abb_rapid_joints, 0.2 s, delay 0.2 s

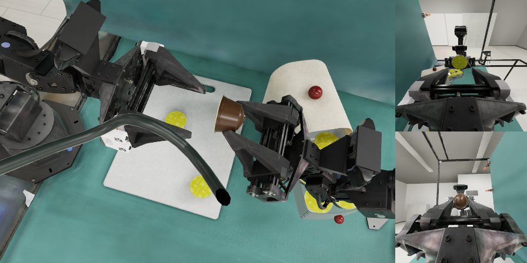R joints -1 12 33 0 -84 1, 1 28 361, -1 78 62, 100 1 0, 41. L joints -2 -35 48 -16 -11 15, -2 92 363, 2 -100 -5, -100 -2 0, 65. Camera -212 18 737, 43 13 -89, 29 -96 0
T_ROB_R: MoveAbsJ [-0.6,12.1,33.1,-0.2,-83.9,1.1], vmax, fine, tool0;
T_ROB_R: g_MoveTo 41.3;
T_ROB_L: MoveAbsJ [-2.4,-34.5,47.8,-15.7,-11.2,15.4], vmax, fine, tool0;
T_ROB_L: g_MoveTo 64.7;

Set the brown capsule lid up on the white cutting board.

T_ROB_R: MoveAbsJ [0.1,12.1,32.2,0.3,-84.5,0.6], vmax, fine, tool0;
T_ROB_R: g_MoveTo 31.1;
T_ROB_L: MoveAbsJ [-3.1,-33.7,46.5,-16.6,-12.0,16.2], vmax, fine, tool0;
T_ROB_L: g_MoveTo 65.7;
